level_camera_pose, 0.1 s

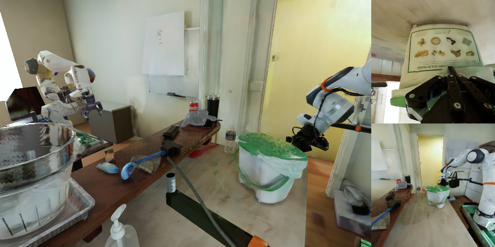R 473 421 763, -75 58 -32, 37 -4 -93, 0. Camera 580, 0 34 94, 100 0 0
R618605441425558468537496407000

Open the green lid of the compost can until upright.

R616604440423557471535499406000
